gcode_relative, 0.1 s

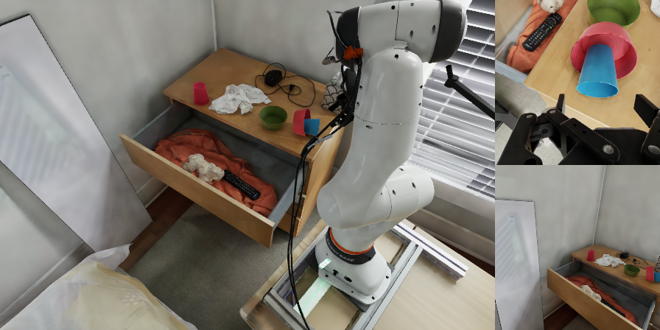R 331 -403 106, 50 36 -79, 61 -79 3, 88. Camera -41 436 888, 44 -44 -78, -71 -70 0

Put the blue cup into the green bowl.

G91 G1 X-0.8 Y-1.0 Z-2.3 A1.0 B-0.3 C-1.5 S88.3
